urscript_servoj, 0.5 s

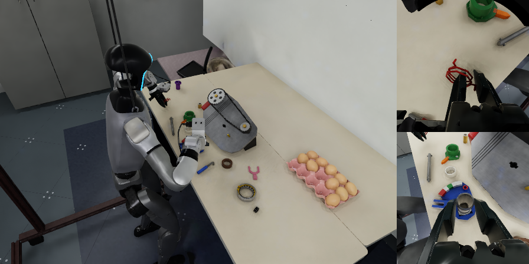R joints -36 -59 29 -34 54 49 17, 243 -33 64, 28 73 -62, 93 -38 -2, 31. L joints -77 103 -119 5 -68 -13 -33, 200 306 22, 37 -40 -84, -69 -72 3, 15. Camera -68 -805 863, 28 68 -67, 93 -38 0
servoj([-0.6264, -1.0249, 0.5020, -0.5859, 0.9412, 0.8496, 0.2964]) # right
rq_move(160) # right
servoj([-1.3377, 1.8030, -2.0815, 0.0795, -1.1949, -0.2339, -0.5758]) # left
rq_move(209) # left

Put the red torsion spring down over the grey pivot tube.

servoj([-0.8206, -1.0284, 0.6893, -0.2535, 0.6557, 0.4969, 0.8765]) # right
rq_move(255) # right
servoj([-1.4795, 1.7488, -1.9988, -0.0213, -1.0876, 0.1865, -0.5257]) # left
rq_move(255) # left
